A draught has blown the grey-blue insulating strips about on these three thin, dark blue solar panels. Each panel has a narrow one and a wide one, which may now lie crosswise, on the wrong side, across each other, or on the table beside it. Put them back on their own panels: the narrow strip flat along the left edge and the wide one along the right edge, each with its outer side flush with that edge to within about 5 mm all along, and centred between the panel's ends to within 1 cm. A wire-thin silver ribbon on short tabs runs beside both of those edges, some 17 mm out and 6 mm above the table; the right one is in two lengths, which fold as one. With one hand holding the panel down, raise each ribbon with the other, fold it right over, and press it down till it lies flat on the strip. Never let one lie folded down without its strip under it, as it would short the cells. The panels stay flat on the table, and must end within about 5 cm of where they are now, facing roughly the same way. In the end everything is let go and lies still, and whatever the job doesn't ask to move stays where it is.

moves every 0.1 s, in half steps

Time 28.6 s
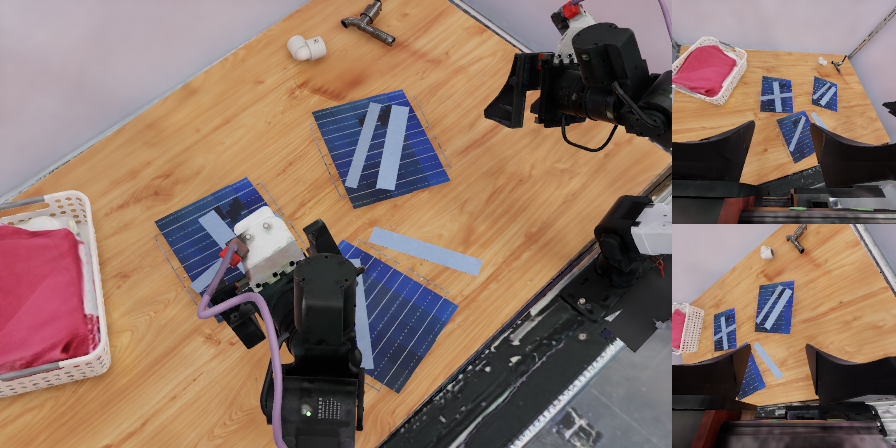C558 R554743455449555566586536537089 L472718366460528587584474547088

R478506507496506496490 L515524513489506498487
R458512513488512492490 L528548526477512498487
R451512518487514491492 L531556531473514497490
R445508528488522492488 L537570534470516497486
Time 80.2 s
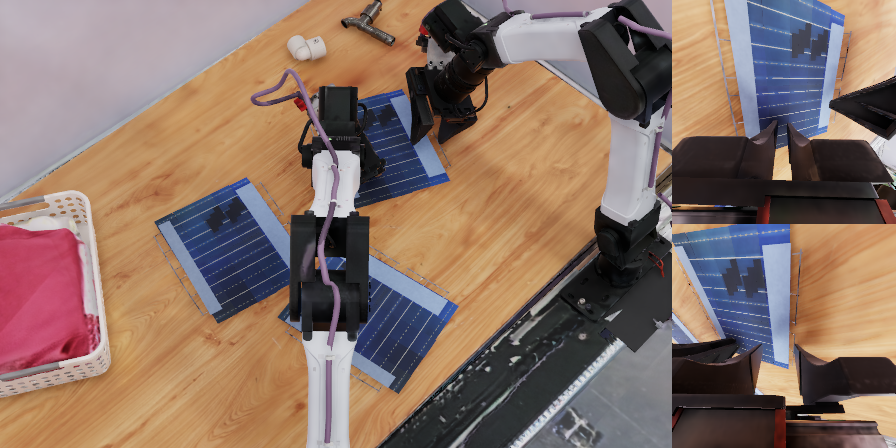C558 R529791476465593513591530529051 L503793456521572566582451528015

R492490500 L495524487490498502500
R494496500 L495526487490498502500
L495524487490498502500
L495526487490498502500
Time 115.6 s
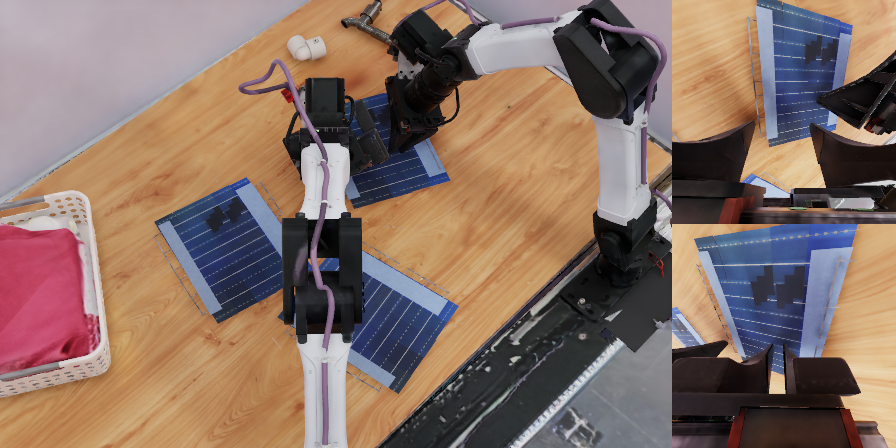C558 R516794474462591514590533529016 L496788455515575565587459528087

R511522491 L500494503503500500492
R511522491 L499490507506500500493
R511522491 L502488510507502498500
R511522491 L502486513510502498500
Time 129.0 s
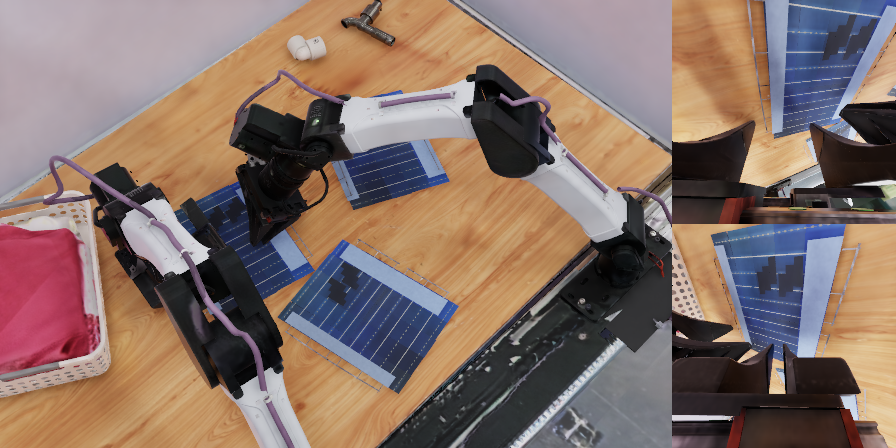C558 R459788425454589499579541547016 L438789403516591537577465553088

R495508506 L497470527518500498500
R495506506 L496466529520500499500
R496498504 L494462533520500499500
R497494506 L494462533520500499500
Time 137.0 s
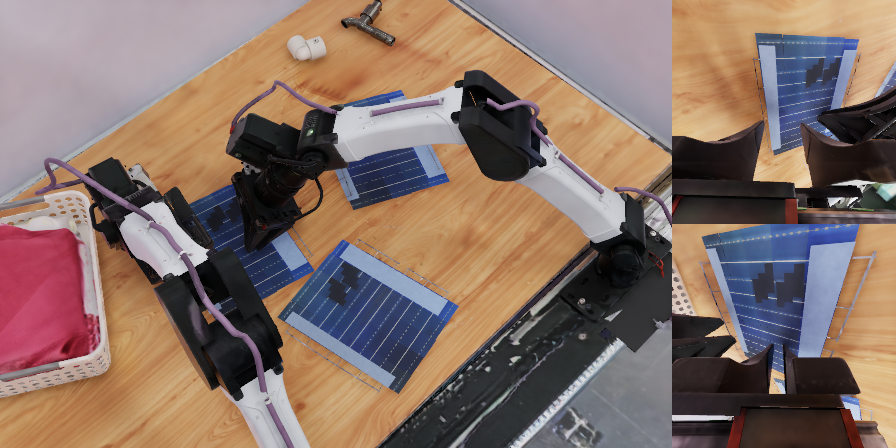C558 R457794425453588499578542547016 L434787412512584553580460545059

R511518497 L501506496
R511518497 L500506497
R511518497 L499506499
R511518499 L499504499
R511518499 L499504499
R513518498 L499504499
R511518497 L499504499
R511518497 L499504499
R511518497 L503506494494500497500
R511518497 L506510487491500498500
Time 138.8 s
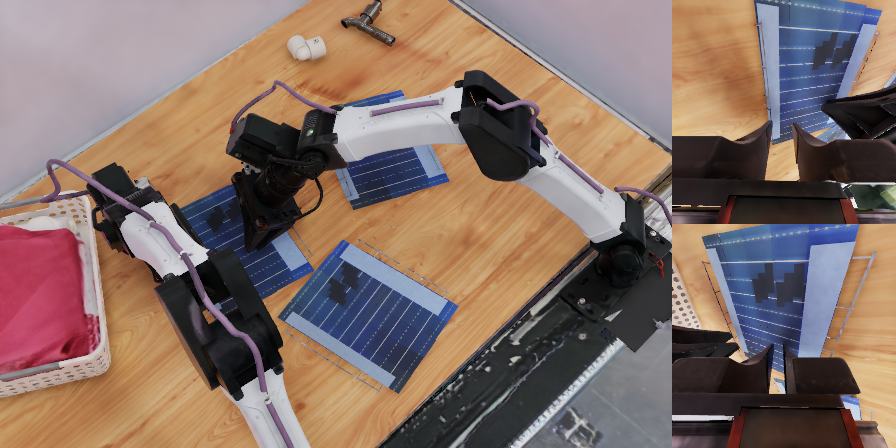C558 R457794425453588499578542547016 L437788406517588544577461550030

R511518497 L517536481485500487490
R511518497 L515540484487500488494
R511518497 L514538488488500489492
R511518497 L512538490490500488495
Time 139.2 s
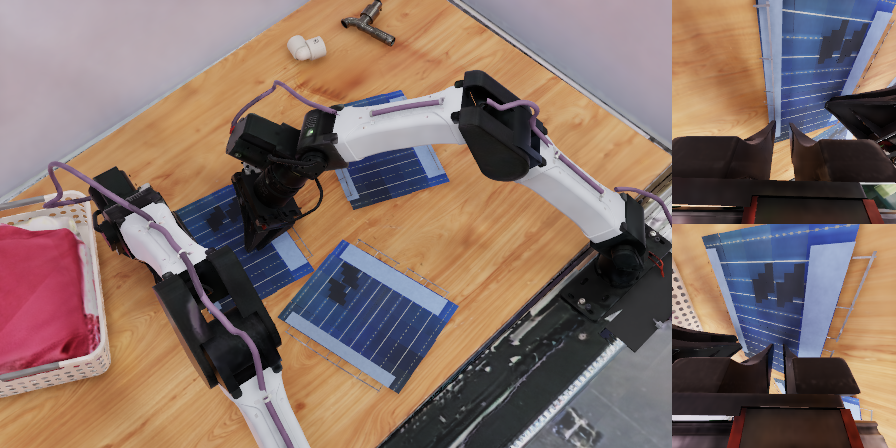C558 R457794425453588499578542547016 L438790405519589541576460551020

R511518497 L512534492491500489494
R511518497 L510530495494500492500
R511518499 L510528498495500490500
R511518497 L508528500495500490500
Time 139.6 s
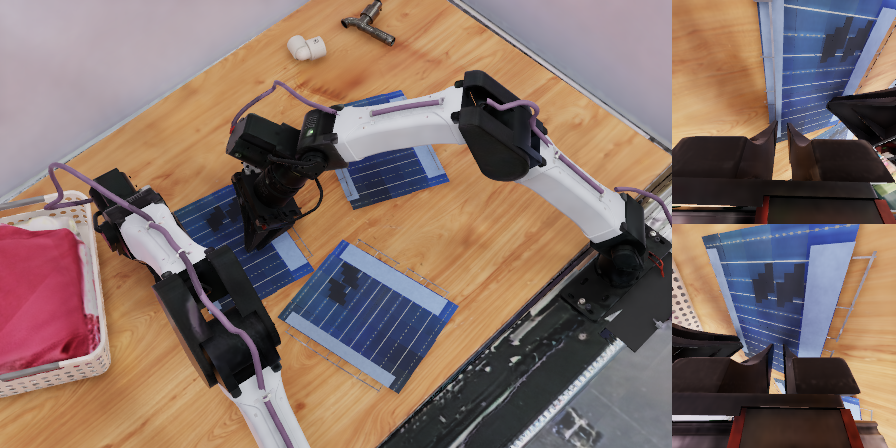C558 R457794425453588499578542547016 L438791404519589540576460551016

R511518497 L508526500497500492500
R511518497 L507526501497500492500
R497478500501500501500 L502488510503500497500
R483436501500500508500 L497454519509500502500
R482402502502500515500 L495422520514500505500
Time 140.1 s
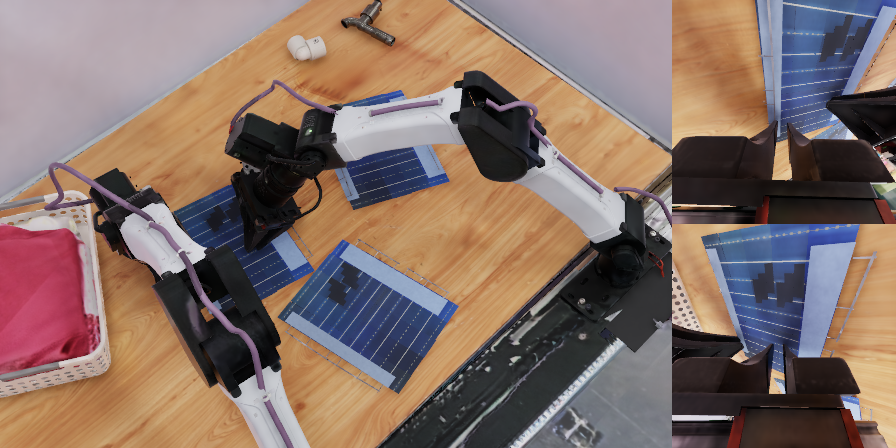C558 R456793425454589499578541547016 L439790404520589540576460551016

R482368502504500522500 L494394522522500509500
R485350502504500528500 L492384520525500512500
R485354502504500528500 L494406519522500509500
R482356502504500528500 L495440517514500505500
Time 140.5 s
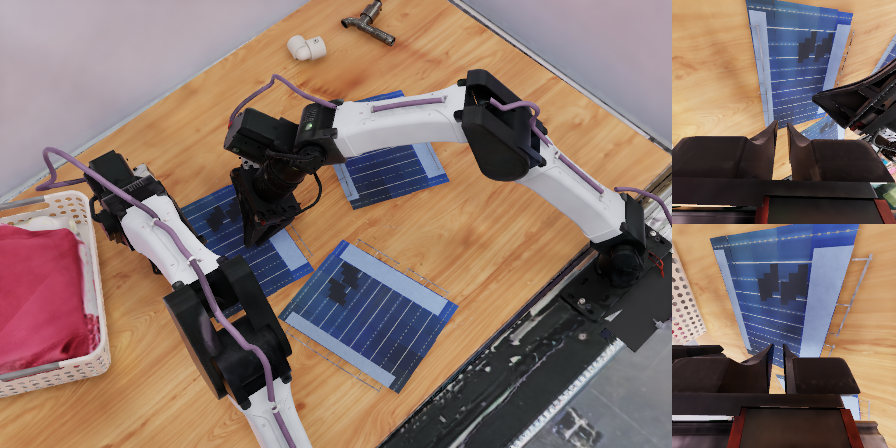C558 R457790425453588499578542547016 L438778406515587548578460548016

R482344502504500531500 L498456514511500502500
R483360501504500528500 L499470510507500501500
R500356508505502521500 L498468511507500501500
R516350515505502515500 L496466513509500502500
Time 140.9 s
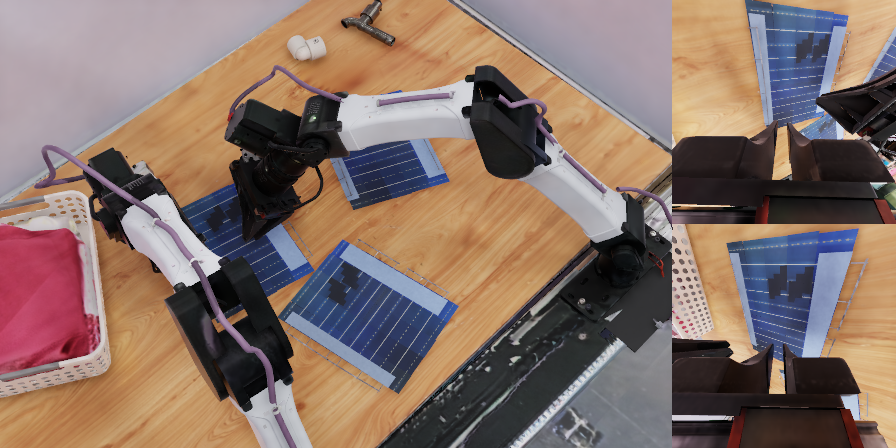C558 R457785425452588500577542548016 L438777406515587548578460548016

R513356515505502515536 L498466514509500502500
R528372517506502511536 L505472521509500502500
R544392526509502505525 L513478525507500501500
R557420533508504500538 L518486530504498501500
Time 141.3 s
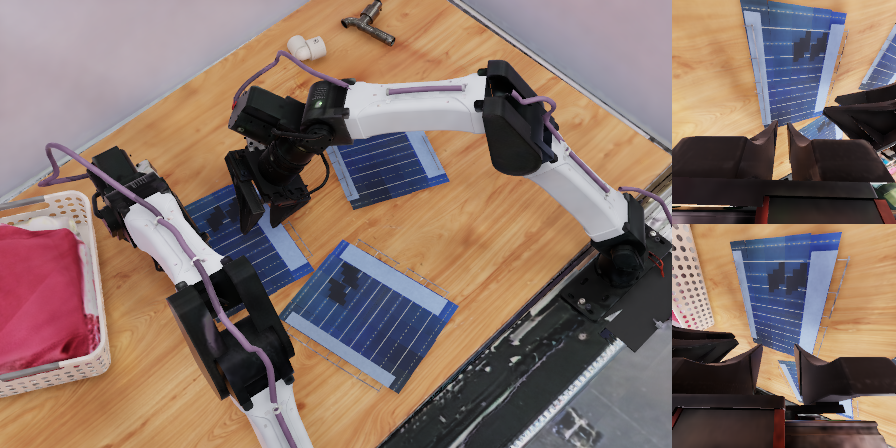C558 R461780427455589501578539549056 L440777406516587547578460547016

R565440535510504495537 L520494532
R551464524507504495526 L513502531
R530478514504502498500 L507512528503494503500
R512466505503500506500 L498512523503494503500
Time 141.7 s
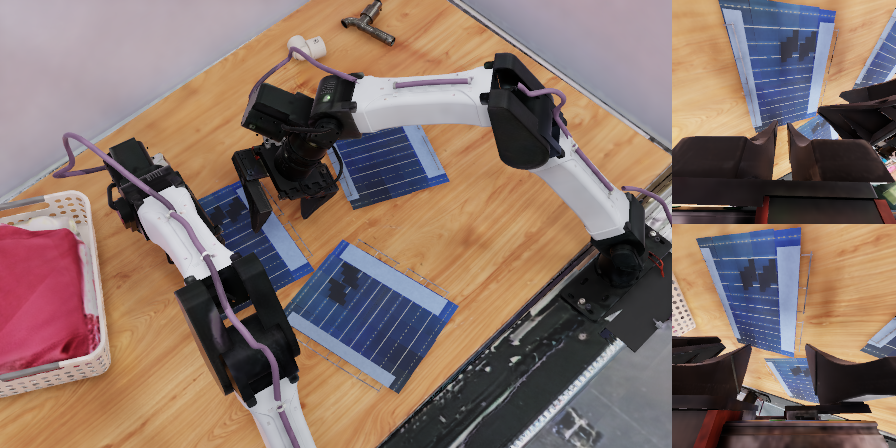C558 R468783430463593503582531549087 L444777409516587547578459547016

R503470503502500507500 L492528517499494501500
R499478504502502507500 L491540513
R496484504502502507500 L491550510496496499500
R496484504502502507500 L492550509
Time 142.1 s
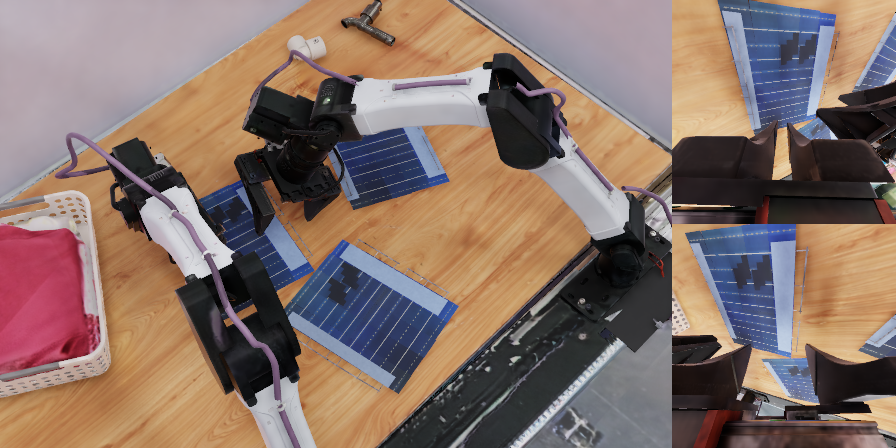C558 R469785430464593503582529549087 L444779410516587547578459548016

R493488505502502507500 L492550509
R493488505502502507500 L492546509
R490490505502502507500 L492544509497498500500
R492490503502502507500 L491546510
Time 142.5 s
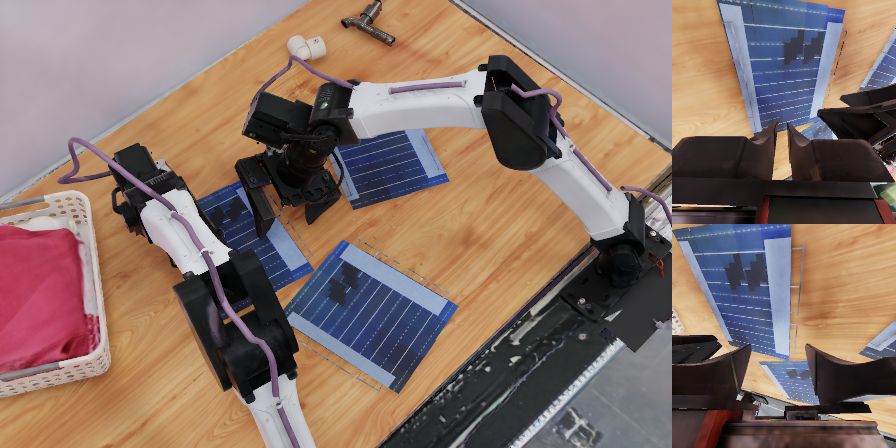C558 R470788430466594503583528549087 L444782410516587546577460549016

R490490505502502507500 L492546509496498499500
R490488505500502508500 L492548509
R490482505500502508500 L493542507
R492476503500502508500 L493536507
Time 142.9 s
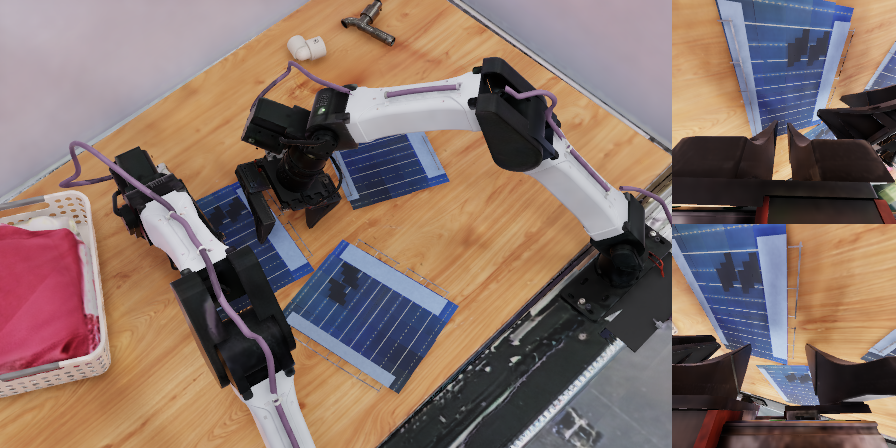C558 R470791430467594503583527549087 L444784410517587545577460549016

R489472503500502508500 L493530507
R489468503502502510500 L493528507
R489468503501502511500 L493526507
R489464503501502511500 L495524506
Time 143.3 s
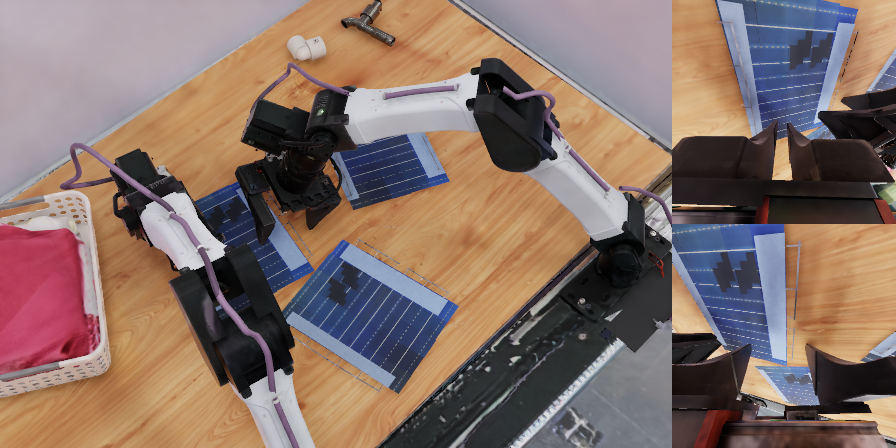C558 R470792430467595503583527549087 L444787410517588545577460550016

R489464503501502511500 L496516504
R492464503500502508500 L497504503
R494466503500502508500
R496468502500502508500
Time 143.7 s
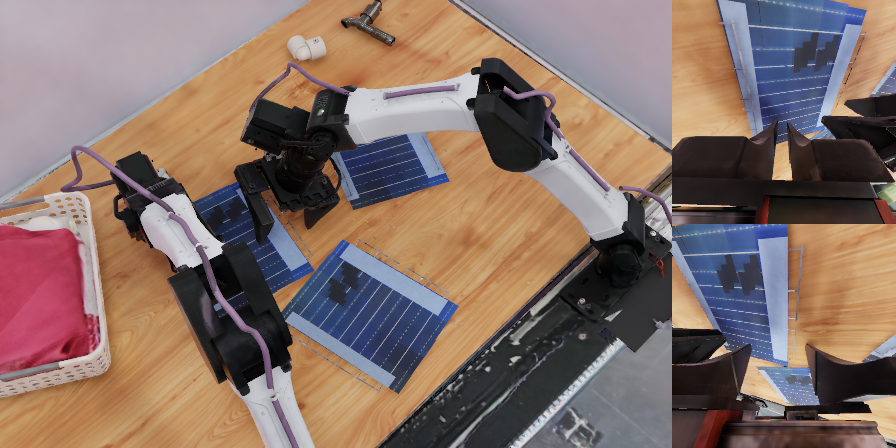C558 R469791430466594504583528549087 L443788411516588545577460550016

R496470502499502507500
R496478502
R497494500
R499504499
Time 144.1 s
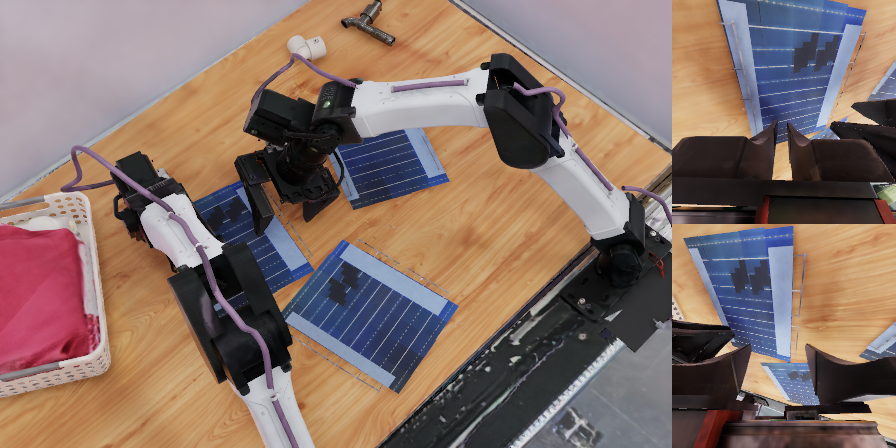C558 R469787431463593504582530549087 L443788411516588545577460550016

R498506496
R498506496
R498504496
R498504496
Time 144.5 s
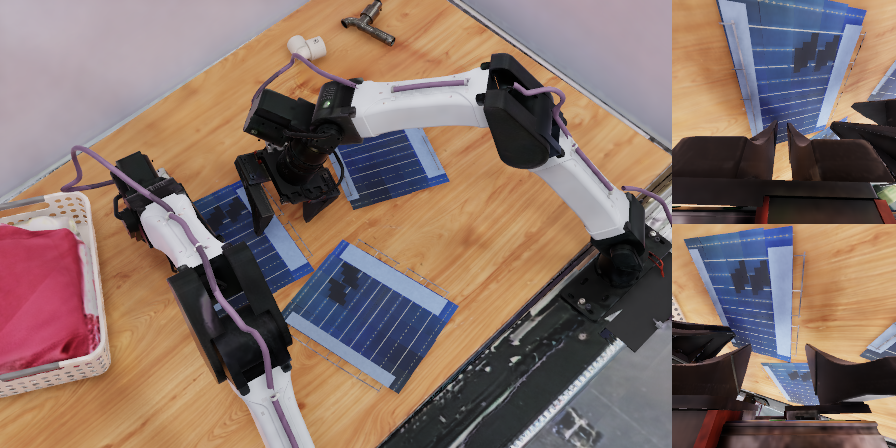C558 R469787431463593504582531548087 L443788411516588545577460550016

R500504497
R499506499
R499504499
R499504499
R500504500
R501506499
R503508500
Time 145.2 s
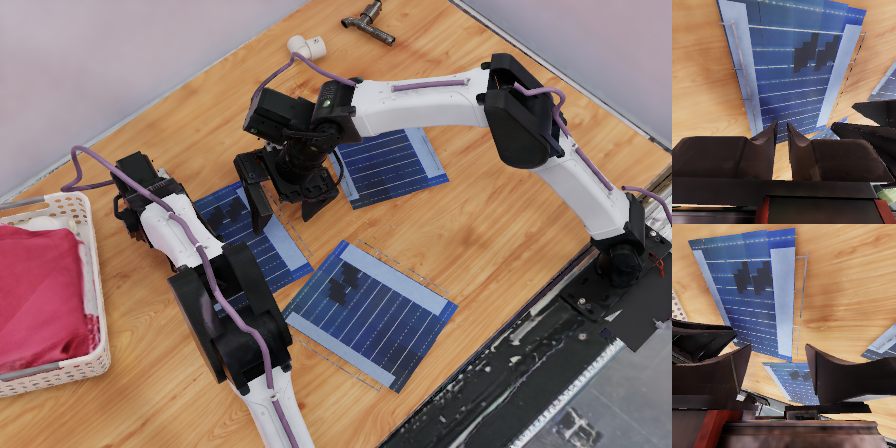C558 R468786431462593504582531548087 L443788411516588545577460550016

R503508500
R505520488494496495500
R507530477487494494500
R510536468484492491500 L500508500
R512538465481490491500 L500518500
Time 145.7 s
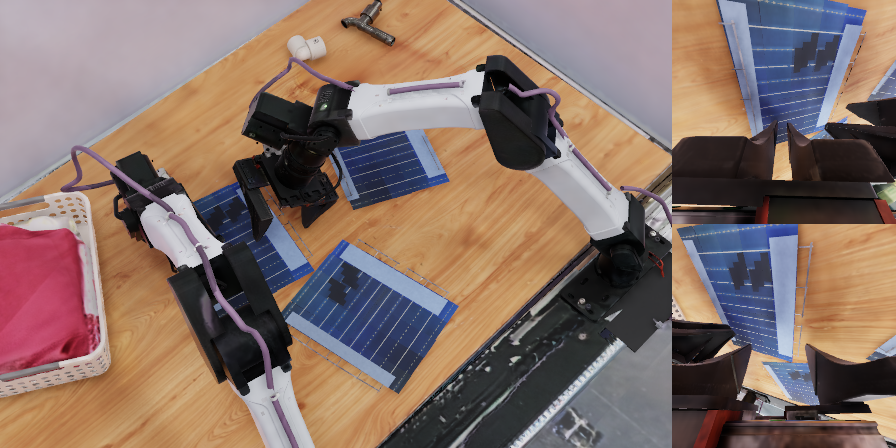C558 R468789429464593499582532548087 L443788411516588545577460550016

R513534471484492491500 L500524500
R512528478488494492500 L500532500
R511524485491496492500 L500534500
R509522490495498493500 L499536501
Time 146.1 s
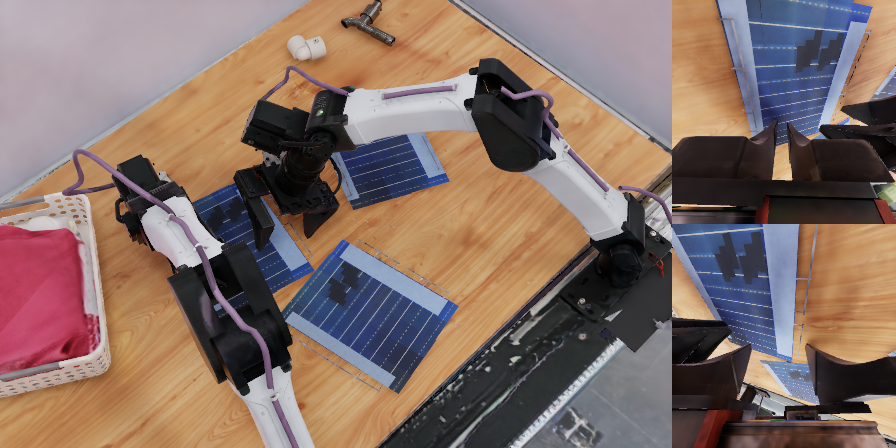C558 R469792426466594494581533548087 L444790410516588545577460550016

R510522492495498493500 L499540501
R511522494497498494500 L497542503
R511518494497498494500 L499538501
R510514492 L499534501
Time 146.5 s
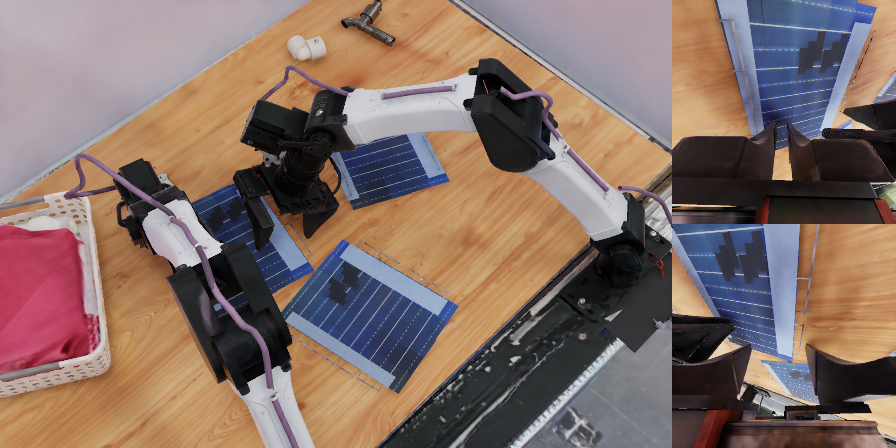C558 R469792426466594493581533548087 L443792411516587546577460550016

R507510495498498496500 L500530500
R507506498500498497500 L500530500
R503506503501500499493 L501530499
R500504506504500501493 L503526497
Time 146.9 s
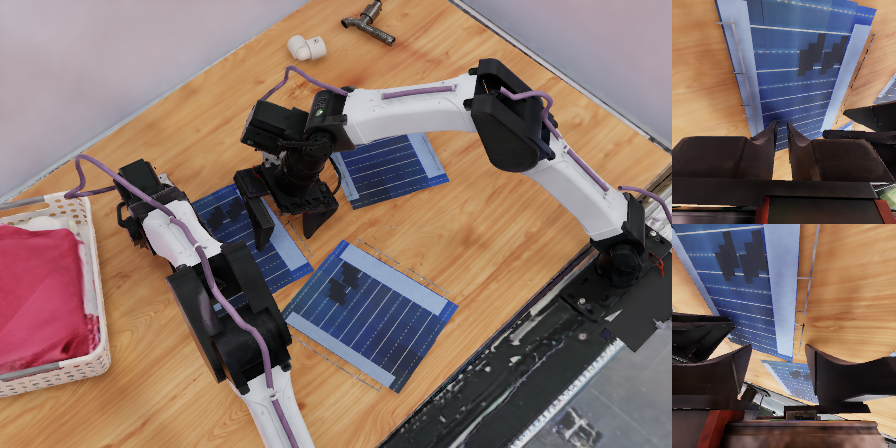C558 R469792426466594493581533548084 L443792411516587546577460550016

R498504509507502501491 L503524497
R496502513509502502495 L501520499
R492502517510502504493 L501520499
R490500520512504505495 L501520499
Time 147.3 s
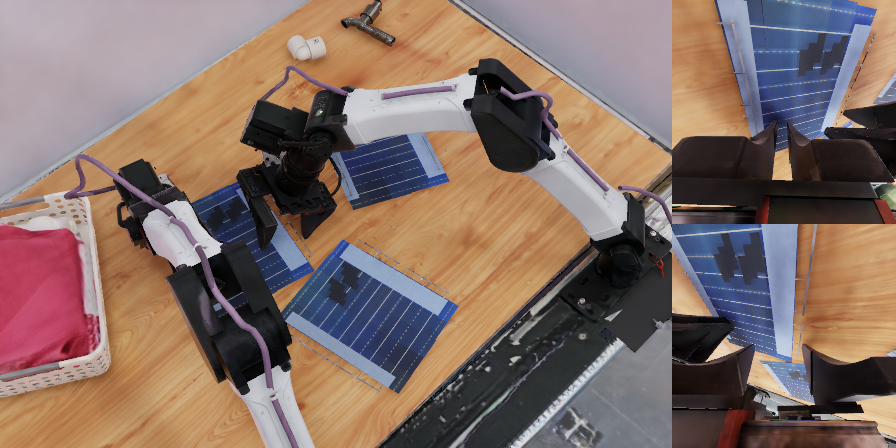C558 R469792427466594494582532548075 L443792411516587546577460550016

R485498522513504506491 L501520499
R483496522515504508494 L501520499
R483494522515504508490 L501520499
R481492524513504509494 L503520497
